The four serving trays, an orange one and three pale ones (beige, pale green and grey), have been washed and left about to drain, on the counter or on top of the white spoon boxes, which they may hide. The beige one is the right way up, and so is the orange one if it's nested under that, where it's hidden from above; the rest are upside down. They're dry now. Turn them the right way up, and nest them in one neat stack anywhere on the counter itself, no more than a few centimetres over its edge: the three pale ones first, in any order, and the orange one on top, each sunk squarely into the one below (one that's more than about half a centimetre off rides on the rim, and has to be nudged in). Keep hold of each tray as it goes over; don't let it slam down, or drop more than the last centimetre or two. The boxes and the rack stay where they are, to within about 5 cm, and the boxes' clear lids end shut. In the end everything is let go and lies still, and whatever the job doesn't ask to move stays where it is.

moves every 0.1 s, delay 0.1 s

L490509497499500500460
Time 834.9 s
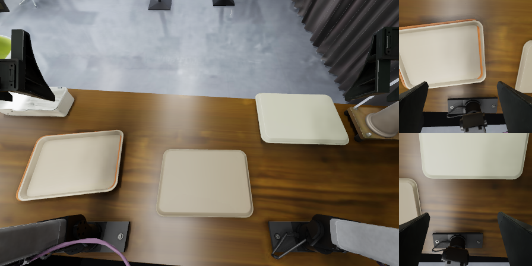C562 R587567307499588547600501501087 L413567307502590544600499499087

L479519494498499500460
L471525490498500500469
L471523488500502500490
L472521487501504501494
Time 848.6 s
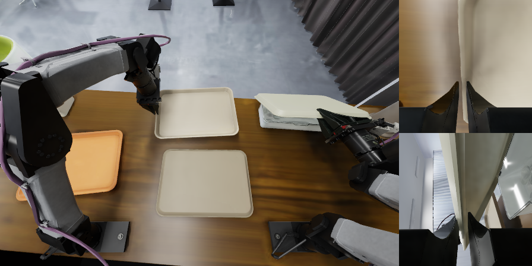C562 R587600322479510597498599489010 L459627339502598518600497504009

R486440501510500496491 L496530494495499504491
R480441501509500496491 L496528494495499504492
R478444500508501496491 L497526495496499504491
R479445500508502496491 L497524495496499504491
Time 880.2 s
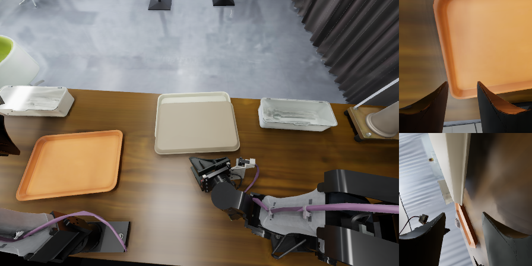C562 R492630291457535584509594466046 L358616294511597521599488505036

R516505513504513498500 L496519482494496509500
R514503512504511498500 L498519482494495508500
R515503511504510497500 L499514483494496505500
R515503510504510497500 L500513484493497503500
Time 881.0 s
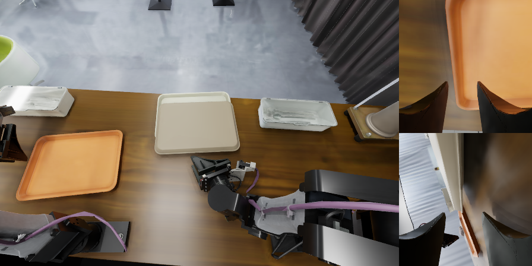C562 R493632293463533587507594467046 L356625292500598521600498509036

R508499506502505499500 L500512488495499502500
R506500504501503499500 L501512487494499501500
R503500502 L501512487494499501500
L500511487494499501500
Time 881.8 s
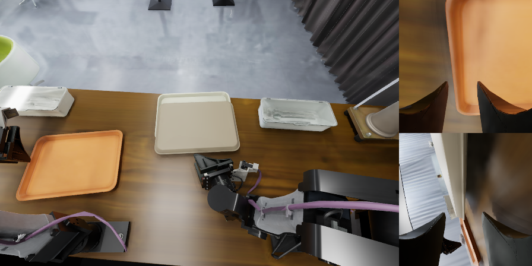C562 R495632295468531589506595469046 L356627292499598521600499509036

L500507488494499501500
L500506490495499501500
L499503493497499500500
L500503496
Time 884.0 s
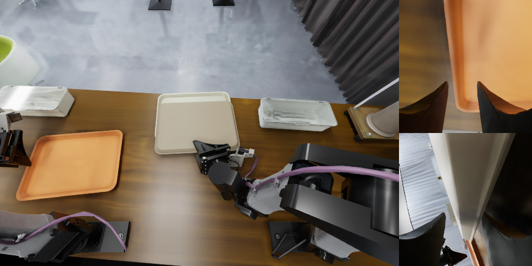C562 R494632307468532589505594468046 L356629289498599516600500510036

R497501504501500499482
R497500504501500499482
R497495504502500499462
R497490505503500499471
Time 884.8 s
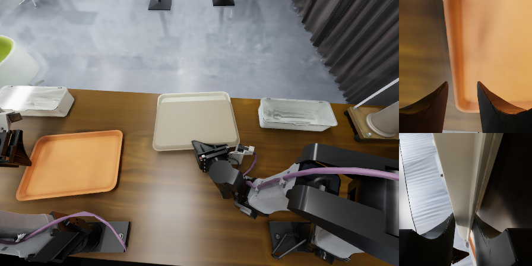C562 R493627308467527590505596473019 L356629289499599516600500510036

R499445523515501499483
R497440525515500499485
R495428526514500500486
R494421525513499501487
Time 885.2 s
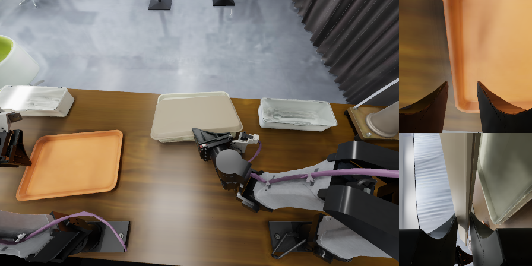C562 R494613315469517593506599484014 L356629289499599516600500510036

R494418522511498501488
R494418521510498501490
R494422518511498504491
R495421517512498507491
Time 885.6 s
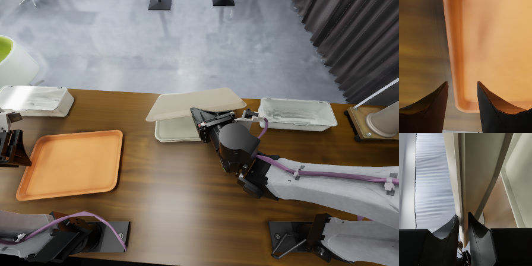C562 R493596322469513594511599490011 L356629289499599516600500510036

R496441511509499506491
R497459506507499505491
R498469502506499504491
R499471502505499504491
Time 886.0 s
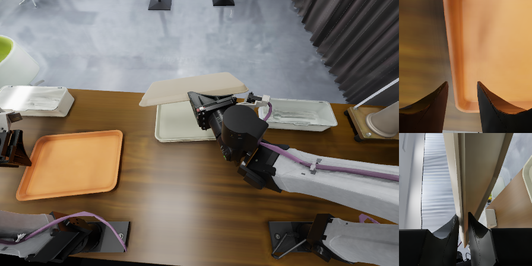C562 R492586325468509594509599494011 L356629289499599516600500510036

R499471502505500505491
R499468503506500506491
R500470502506500506491
R501480501504500504491
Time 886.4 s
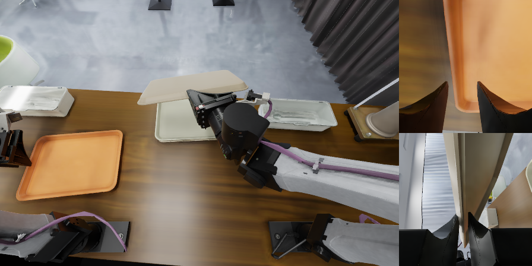C562 R492582326467507594508600496011 L356629289499599516600500510036

R500492501
hold
hold
hold
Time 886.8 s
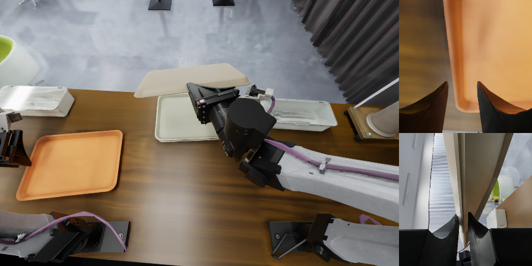C562 R492578326467503594505600499011 L356629289499599516600500510036

R500502501
R500502501
hold
R499502500
R499502500
hold
R499502500
R499502500504500488491
R499502500508500477491
R499502500514500457491
R500503499519500441491
R501500498524500430491
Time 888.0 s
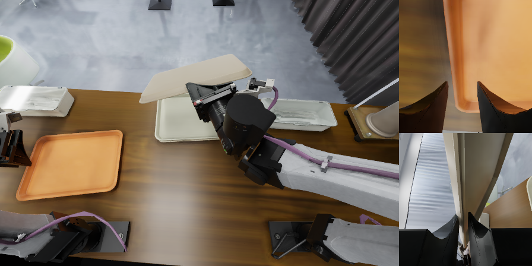C562 R492579327467504594530595506011 L356629289499599516600500510036

R503496498527500426491
R503495497528500423491
R505498497528500421491
R506501498528501419491
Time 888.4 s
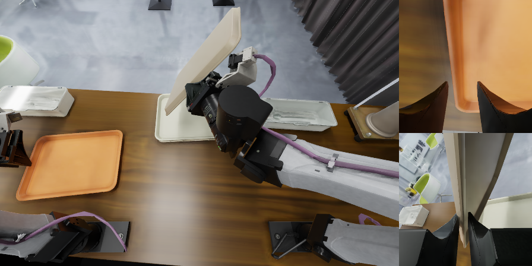C562 R492578327467503594583549528011 L356629289499599516600500510036

R506505499528502418491
R505509500524502426491
R505511500520502435491
R504516499512502452491
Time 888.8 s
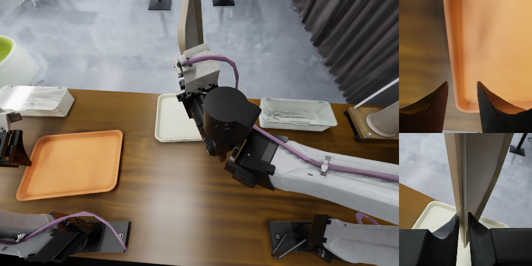C562 R494577327466502594591473533011 L356629289499599516600500510036

R502520496505502466491
R500533493498503472491
R499543490494503474491
R499534492495503481491
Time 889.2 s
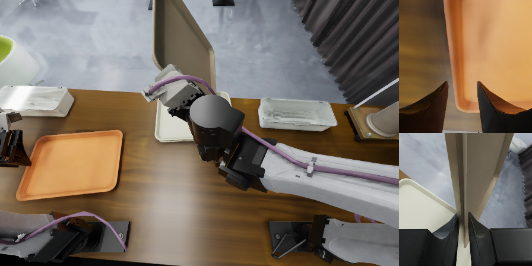C562 R495583327468509594574441531011 L356629290498599516600500510036

R500532493495503483491
R501531493495503482491
R500537491493504478491
R500541490492504476491
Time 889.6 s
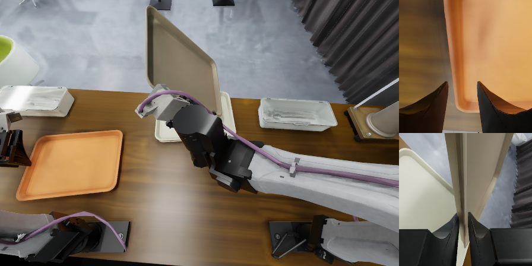C562 R495593325472522593562430535011 L356629290498599516600500510036

R501537491493504477491
R502531493494505478491
R503527494494505478491
R504526495494505478491
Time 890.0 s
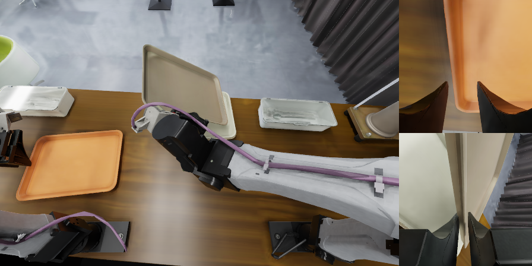C562 R494605322480539590542421544011 L356629290498599516600500510036

R504526495495505478491
R504525495495505478491
R505523495496505477491
R505521496496505478491
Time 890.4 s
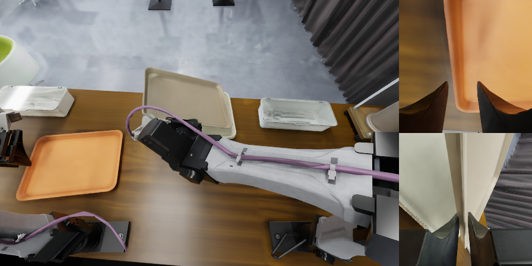C562 R494613321492552585522418552011 L356629290498599516600500510036

R505519497497506479491
R506517498497506479491
R506512498500505485491
R505510498502504489491
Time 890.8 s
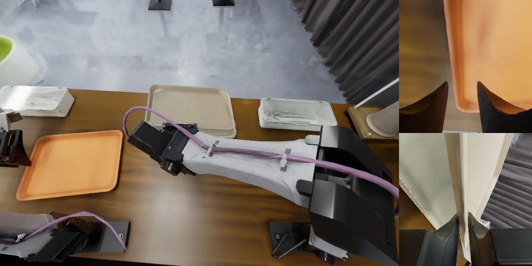C562 R494619320506560580505420560011 L356629290498599516600500510036

R506509497503504490491
R507508497503504490491
R508510497504503492491
R508510497504503493491
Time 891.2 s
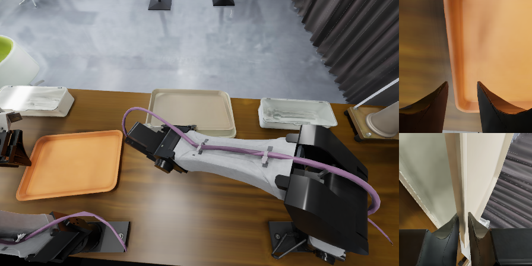C562 R494621321510561578501421562011 L356629290498599516600500510036

R508511497504503494491
R509513496504503493491
R508514496504503494491
R509513495503502494491
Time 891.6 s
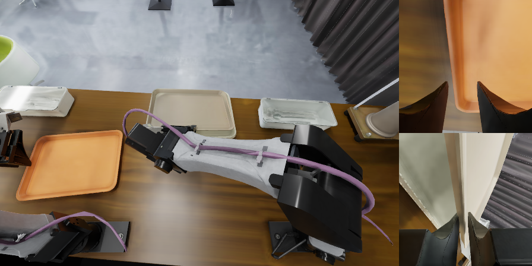C562 R494622321511560579501420561011 L356629290498599516600500510036

R509512495503502494491
R510511494502502493491
R511512493502502493491
R511512493502502493491
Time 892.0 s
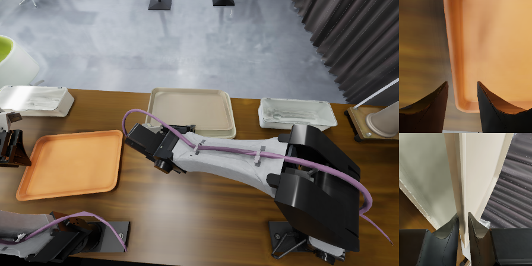C562 R493622321510560580502420560011 L356629290498599516600500510036

R511512493502502492491
R511511494501502493491
R510508496501502494491
R508504498501502497491
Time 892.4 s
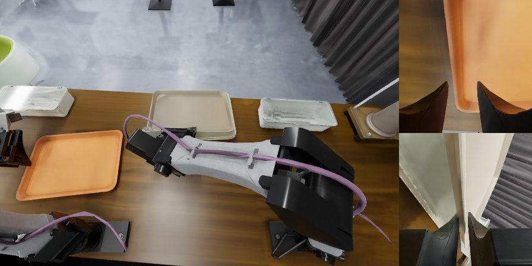C562 R494624320513558580499419559011 L356629290498599516600500510036

R504501499
hold
hold
hold
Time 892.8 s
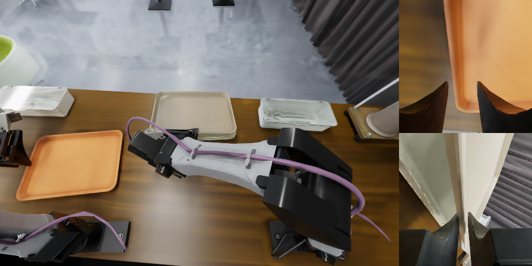C562 R496625320515557580499419558011 L356629290498599516600500510036

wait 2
R501500502500499499491
R503501504501498497491
R504502505501497496491
R504501505501497496491
R503499505501498497491
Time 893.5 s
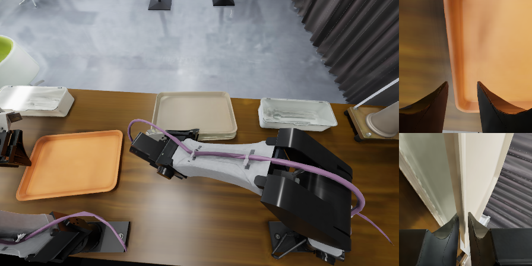C562 R497626320515556581497418557011 L356629290498599516600500510036

R502498504
R501497504
R501497504
R501497504
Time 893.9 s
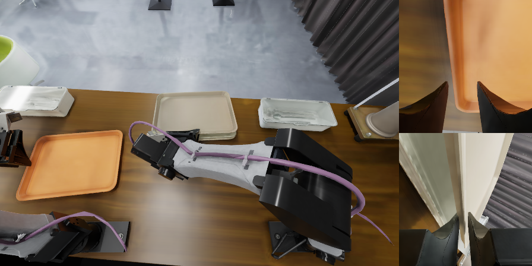C562 R497626320515556581495418557011 L356629290498599516600500510036

R501497504
R500497503
R500497502
R500497502
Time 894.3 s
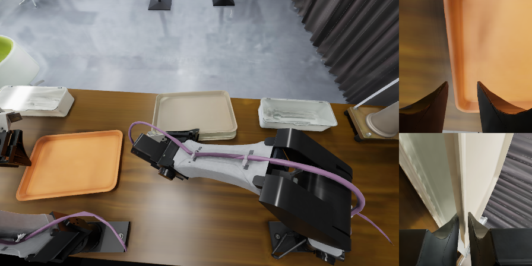C562 R497626320515556582493418557011 L356629290498599516600500510036

R500498501
R500498501
R500498501
R500498501
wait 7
R499498501 L500504500
R499497501 L500507500
R499495502500500501506 L500514500
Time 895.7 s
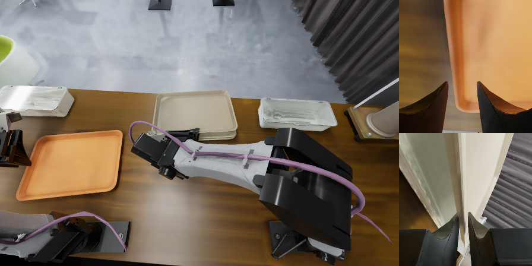C562 R497626320515555582493418557011 L356629290498599516600500510036

R499494503 L502521499
R499495500500500501514 L505523497
R499497498500500501514 L508523494497500497500
R499500492500499501510 L507517495498500498500
